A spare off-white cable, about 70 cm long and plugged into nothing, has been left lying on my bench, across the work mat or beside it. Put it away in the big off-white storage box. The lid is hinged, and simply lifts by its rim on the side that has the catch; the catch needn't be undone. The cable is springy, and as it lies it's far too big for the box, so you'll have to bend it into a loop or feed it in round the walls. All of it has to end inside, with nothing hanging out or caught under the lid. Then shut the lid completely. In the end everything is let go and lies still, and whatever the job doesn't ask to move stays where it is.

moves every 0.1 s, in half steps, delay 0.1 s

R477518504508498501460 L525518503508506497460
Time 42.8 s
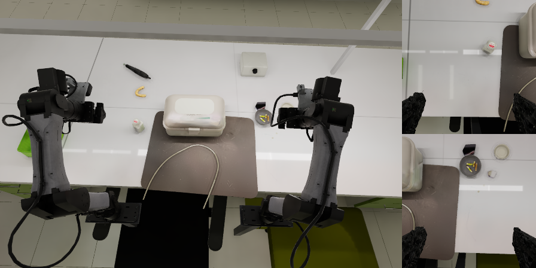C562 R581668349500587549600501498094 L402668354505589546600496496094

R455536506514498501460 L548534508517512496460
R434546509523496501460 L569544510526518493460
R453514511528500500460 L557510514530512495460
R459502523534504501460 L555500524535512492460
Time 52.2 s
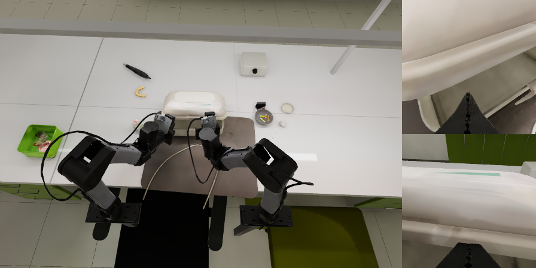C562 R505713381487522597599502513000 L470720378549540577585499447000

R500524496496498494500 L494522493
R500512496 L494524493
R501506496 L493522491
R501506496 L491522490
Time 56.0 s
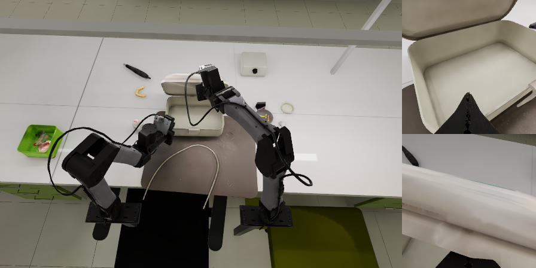C562 R504691406478561576596501527000 L470720378551535579584499446000

R504462534514498503500 L498516495494500504500
R503458536516498504500 L498516495494500504500
R502456537517500505500 L498516495494500504500
R503454536517500505500 L498516495494500504500
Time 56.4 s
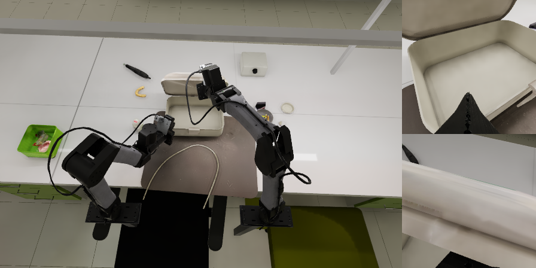C562 R504691408477561576596500529000 L470720378551535579584499446000

R503454536517500507500 L498516495494500504500
R503454531515500506500 L498516495494500504500
R502456529515502506500 L498516495494500504500
R501456524513502505500 L498516495494500504500
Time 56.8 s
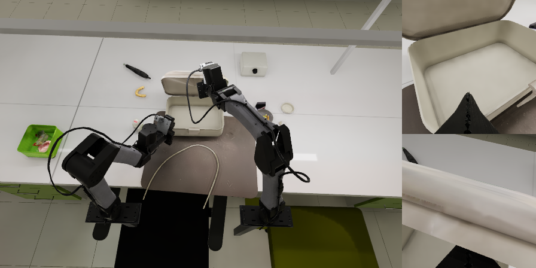C562 R504691410476559577595500530000 L470720378551535579584499446000

R502456522513502505500 L498516495494500504500
R502456522513502505500 L498516495494500504500
R503456520513502505500 L498516495494500504500
R502460518511502504500 L498516495494500504500
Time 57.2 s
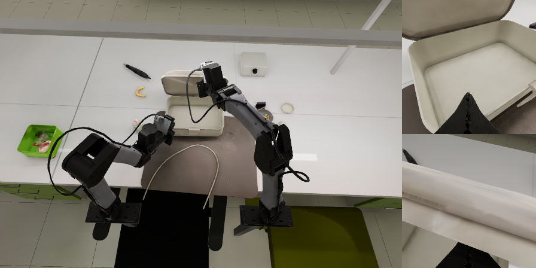C562 R504689411476558578596500530000 L470720378551535579584499446000

R502470512509502504500 L498516495494500504500
R502482507 L498516495494500504500
R502496501 L498516495494500504500
L498516495494500504500
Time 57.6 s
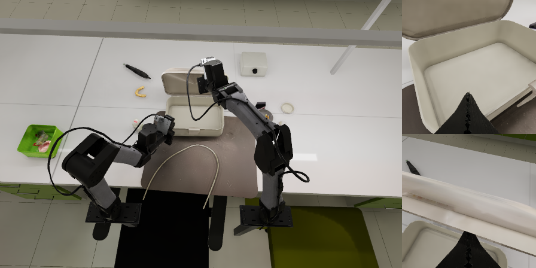C562 R504685413475554580596501529000 L470720378551535579584499446000

R503502499 L498516495494500504500
R503502497 L498516495494500504500
R503502497 L498516495494500504500
R503502499 L498516495494500504500
R503502499 L498516495494500504500
R503502499 L498516495494500504500
R503502499 L498516495494500504500
R503502499 L498516495494500504500
R503502499 L498516495494500504500
L498516495494500504500
L498516495494500504500
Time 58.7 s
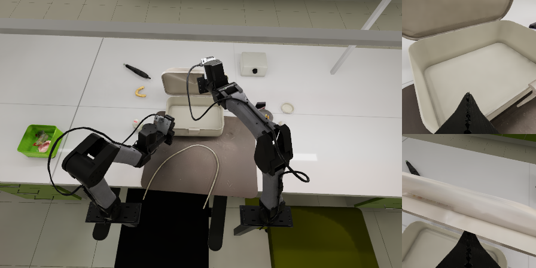C562 R504685413475554581596501529000 L470720378551535579584499446000

L498516495494500504500
R502502468496502499534 L494490487494500504534
R501504438494502500534 L493462480494500504534
R502506434492502499522 L490460481496498505523
R502502417488504502500 L487454478493498506500
R500500408485506505500 L488446480493498506500
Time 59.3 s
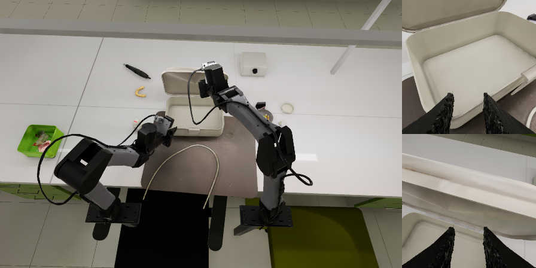C562 R506688408479556580596499527033 L468720374551543575583499444034

R504512407481508503500 L489442483493496506500
R510530403473510502500 L493442484491498507500
R515546403465512501500 L500430489493498506500
R521558397461514500500 L508412497499498504500
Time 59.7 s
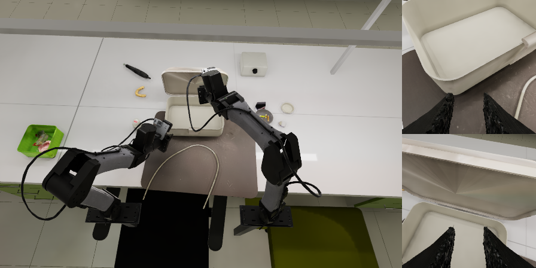C562 R506689398481561577597502522033 L464725366544563564583499444034

R523562391460516499500 L512404498501498503500
R525562387458516498500 L510408497499498504500
R525558387458516498500 L507412498499498504500
R528558386458516498500 L506416496496496505500
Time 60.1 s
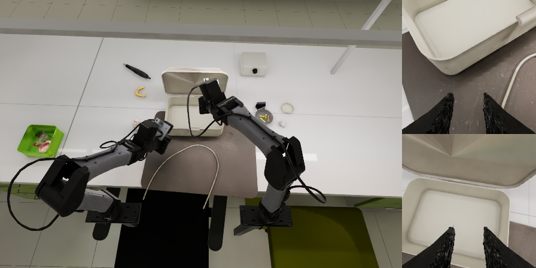C562 R508697386486573567599505515033 L462724360539575554582499443034

R531560383457518496500 L507420494496496505500
R531558383458516497500 L509422495497496503500
R532558381457516496500 L507428494497496503500
R532560379456516498500 L507434494496496505500
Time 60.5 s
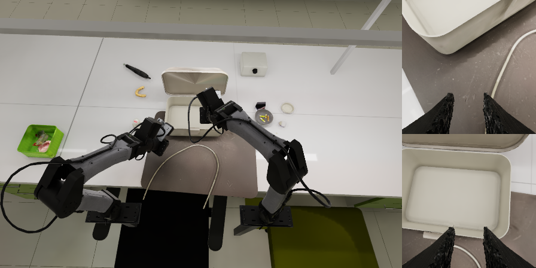C562 R511704374491582556600506506033 L460723354531586540581499441034

R529556382456516498500 L508438497497496503500
R527556377453516499500 L510444497496496505500
R526556373451516498500 L508454497493496506500
R528554374453516499500 L510462497493496506500
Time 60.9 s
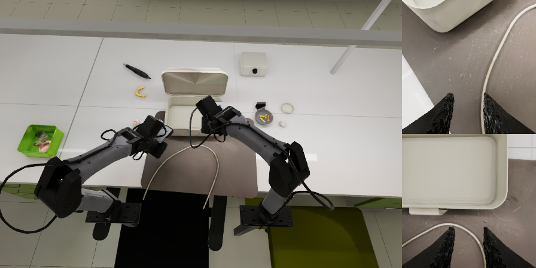C562 R514711363496590544600506497033 L458722348523593528580498440034

R532556371451516498500 L510466495493496508500
R532556369451516498500 L511468494490496509500
R530552374451514498500 L514468497493496508500
R529556376454514497500 L512480496493494508500
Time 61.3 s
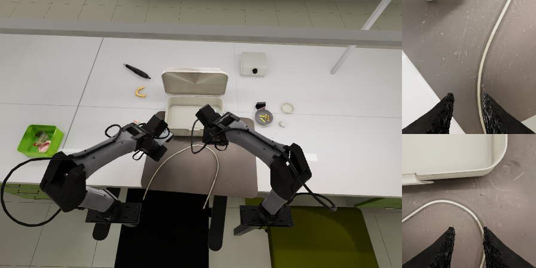C562 R516719351498595530599505489033 L456724342513598513580498440034

R528558380456514498500 L510490495493496506500
R528556386458512497500 L513494499496496505500
R525550398464510499500 L517500507499496502500
R522542412468510498500 L523504513505496498500
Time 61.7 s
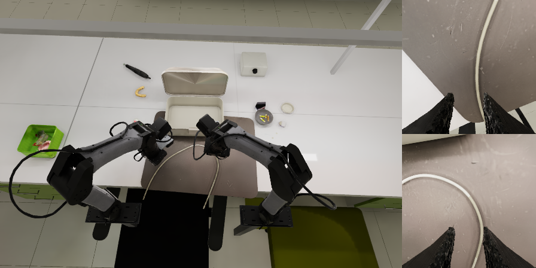C562 R519727340501599516599502483033 L453728336503600500580498440034

R518536421473508498500 L525506518506496496500
R514528432477506499500 L525506518509496495500
R511526438478504500500 L523506518509496495500
R512522442481504499500 L524502520511496494500
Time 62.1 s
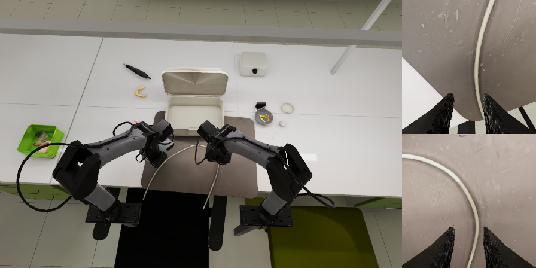C562 R520732335501599511598502480033 L452732334499600495580498440034

R514520443481504499500 L527500524512496492500
R514518443481504499500 L527502524513496490500
R514518443479504498500 L527504524513496490500
R514518441479502498500 L529506524514496491500
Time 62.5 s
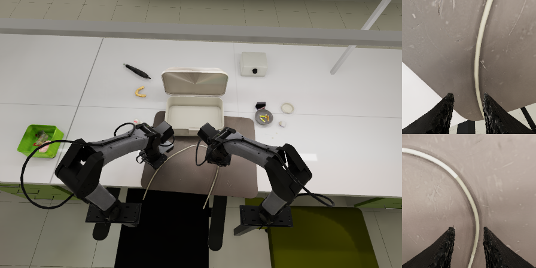C562 R520734334500600510598502479033 L451734332497600492580498440034

R514516443480502496500 L534502528515496489500
R515516446480502496500 L535496531516496487500
R516512448483502495500 L536492534518496488500
R517510451483502495500 L536490535518496488500
